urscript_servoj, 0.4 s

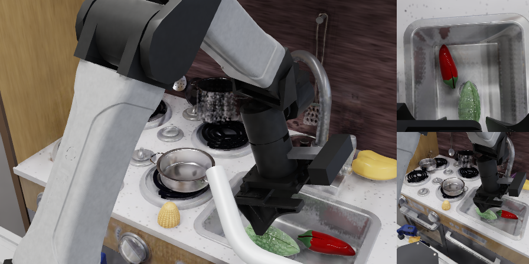R joints -8 123 82 -44 20 84, 395 -71 60, 2 -34 -94, -100 3 -4, 62. Camera -161 -281 584, 72 44 -53, 52 -86 0
servoj([-0.1388, 2.1462, 1.4236, -0.7725, 0.3421, 1.4578])
rq_move(41)

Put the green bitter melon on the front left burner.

servoj([-0.1539, 2.2181, 1.4118, -0.7251, 0.3384, 1.4373])
